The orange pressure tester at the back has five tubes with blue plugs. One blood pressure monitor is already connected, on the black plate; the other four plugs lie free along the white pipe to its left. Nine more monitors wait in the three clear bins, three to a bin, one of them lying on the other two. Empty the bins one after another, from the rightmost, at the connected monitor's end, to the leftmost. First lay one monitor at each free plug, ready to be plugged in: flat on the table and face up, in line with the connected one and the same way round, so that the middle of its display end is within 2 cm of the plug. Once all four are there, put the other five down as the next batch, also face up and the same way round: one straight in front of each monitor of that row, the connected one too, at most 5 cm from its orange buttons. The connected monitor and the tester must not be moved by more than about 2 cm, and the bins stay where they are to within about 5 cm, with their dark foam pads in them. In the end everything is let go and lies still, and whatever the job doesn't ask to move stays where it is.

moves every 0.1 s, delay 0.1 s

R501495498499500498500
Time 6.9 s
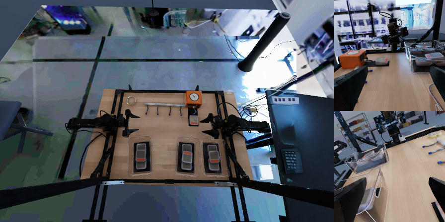C566 R559715315402517494500533594080 L452707318600501501501505400080

R502489496497500497500
R506489486490503489500
R509496477484505480500
R514498468478510473500
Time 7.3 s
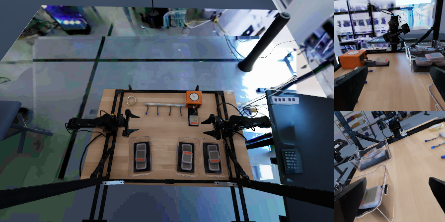C566 R560712311404527494506541591080 L452707318600501501501505400080

R517503463475513467500
R518502460475517465500
R518502459476519465500
R519503458480523465500
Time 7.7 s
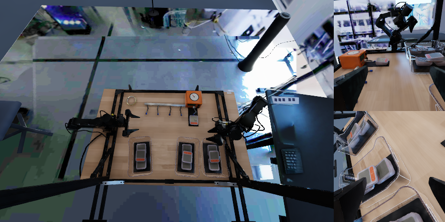C566 R567712297425566495545557569080 L452707318600501501501505400080

R520502458482525464500
R520503458485528465500
R520505458488529465500
R518517463493526468500
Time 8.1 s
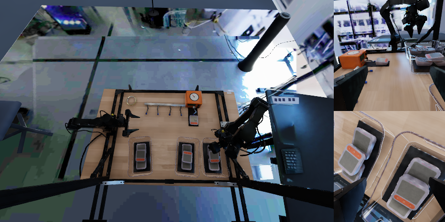C566 R575714280466594498589532533080 L452707319600501502502505400080

R516528466496524471500
R510529477499516481500
R506524487500510489500
R503514495500503496500
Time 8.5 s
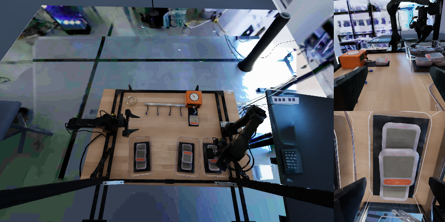C566 R581724269499600500600501504080 L452707319600501502501505400080

R501505498
hold
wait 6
R501504499
R501507498500499500500
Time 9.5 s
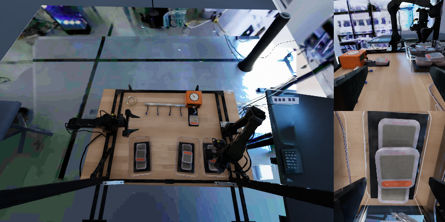C566 R581726269501600500600499502080 L452707319600501502501505400080

R500517498
R499525498500498500500
R499525498
R500521499
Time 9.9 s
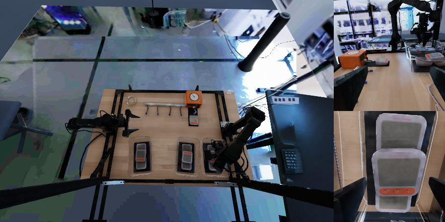C566 R581733268501600500600499504080 L452707319600501502501505400080

R500514499
R500507499
R500503499500500500477
R500502500500500500477
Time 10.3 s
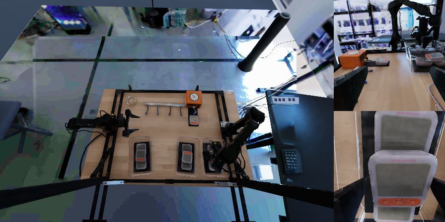C566 R581738268501600500600499505076 L452707319600501502501505400080

R500500500500500500485
R500499500500500500487
R500486500500500500487
R500472500500500500487
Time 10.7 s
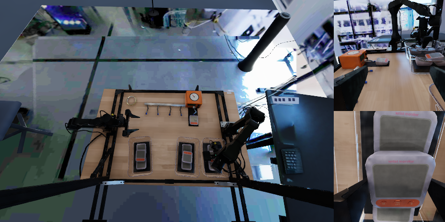C566 R581738268501600500600499505070 L452707319600501502501505400080

R500461500
R500457500
R500469500
R501481500
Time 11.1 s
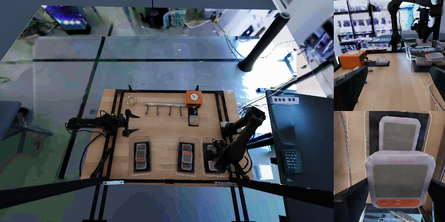C566 R581724268502600500600498505070 L452707319600501502501505400080

R500493499
R499497499
hold
hold
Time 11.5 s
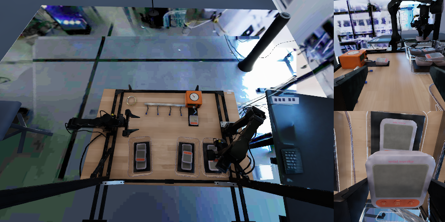C566 R581721268501600500600499505070 L452707319600501502501505400080

R498500502
R495499504
R483500516
R472500525500501500490
R460500537
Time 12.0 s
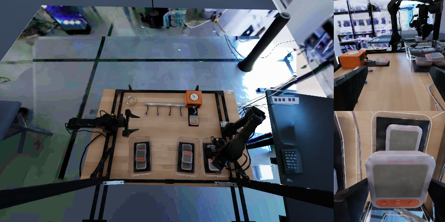C566 R576721272501600500600499504070 L452707319600501502501505400080

R453499542
R449499547500501501490
R449499546
R449499546500501500490
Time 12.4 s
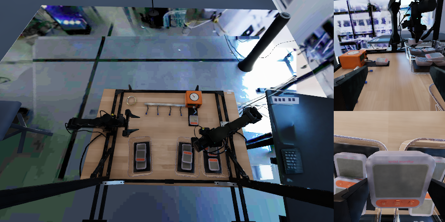C566 R557720288502600499600498502070 L452707319600501502501505400080

R448498546500501501490
R449499547
R449499547501501500490
R449508547
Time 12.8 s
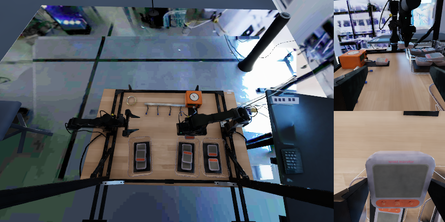C566 R536720306501600499600499501070 L452707319600501502501505400080

R449518546500501500490
R449532545
R450540544500501501490
R460542536
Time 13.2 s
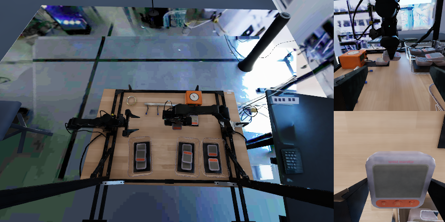C566 R515730324501600499600499499070 L452707319600501502501505400080

R469541527
R482534515
R492528506
R498518501
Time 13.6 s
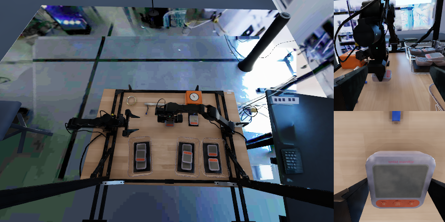C566 R505746333501600499600499499070 L452707319600501502501505400080

R500512500
R500504500
hold
hold
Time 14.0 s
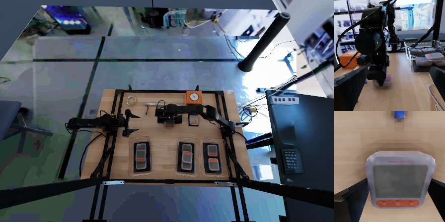C566 R504750333501600499600499499070 L452707319600501502501505400080

hold
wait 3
R500499500500501501514
R500499500500501500511
R500500500500500500509 L502500500498500502500
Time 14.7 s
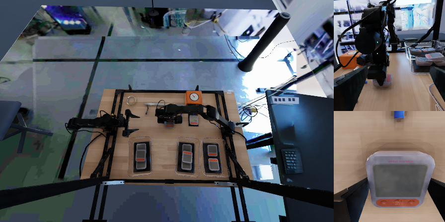C566 R504749333501600499600499499075 L452707319600501502502505400080

R500500500 L504500501496500503500
R501488499 L514501504489499511500
R502474498 L523501507481498519500
R513459490 L533499509473494526500
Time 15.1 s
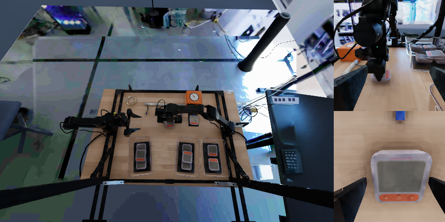C566 R504746334500600499600500498079 L456708320599512502503495400080

R523450483 L538501510468492532500
R538454471 L540502511468487534500
R549462464 L540502511469483535500
R554481458 L540501511472479534500
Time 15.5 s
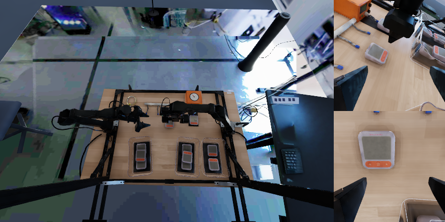C566 R516727325501600499600499499079 L471709324584554502528460413080

R555493458500500499500 L540502512474476534500
R555502458 L540513512478472534500
R555502459500501499500 L540522512481470535500
R555501458 L539540511485468534500
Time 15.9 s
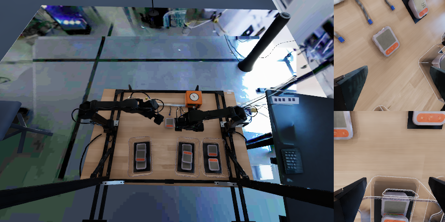C566 R538724309501600499600499499079 L487712329549587501575459447080

R555502459 L539551511489468533500
R555502458 L532553510494472528500
R555502458499501500500 L526548508496477523500
R553501460 L515531505499486514500
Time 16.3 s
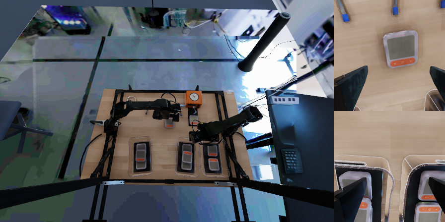C566 R561724293501600500600499498079 L501731333508600500599492488080

R552501462 L508516502500493506500
R539505471 L503504500
R528510480 L501502500
R514511491
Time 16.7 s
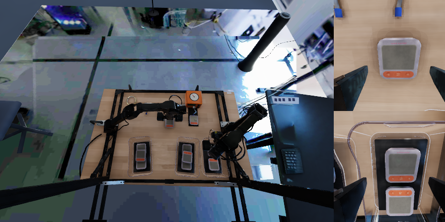C566 R579725280501600500600499497079 L504738335499600500600501498080

R505511495
R501506499
R500503500
hold
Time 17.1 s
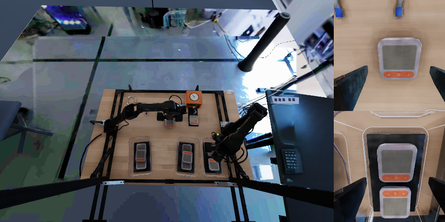C566 R581728278501600499600499497079 L504738335499600500600501498080

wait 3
R501506501 L501503499
R501510501 L503506498500499500500
R501523501 L503515499
R500533500500499499500 L502524499500498500500
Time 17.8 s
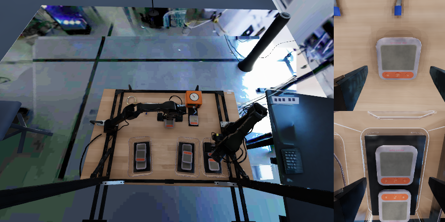C566 R582731279501600500600499497079 L504740334499600500600501499080

R500534501 L502526498
R500529500 L501523500
R500518500 L500514501
R500509500 L500508501
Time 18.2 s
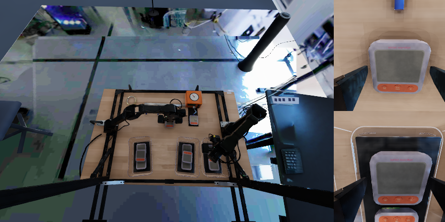C566 R582743279501600500600499498079 L505749334499600500600501500080

R500504500500500500477 L500503501500500500476
R501503500500500500477 L500502501500500500476
R500500500500500500486 L500500500500500501485
R501500501500500500487 L500497500500500500487
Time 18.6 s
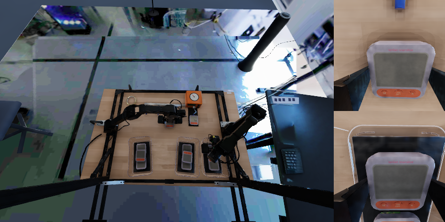C566 R582745279502600500600498498070 L505750334499600500600501500070

R500487500500500500487 L498490500500500500487
R501474500500500500487 L494483501500500500487
R501458500 L481487504
R500449501 L467496507
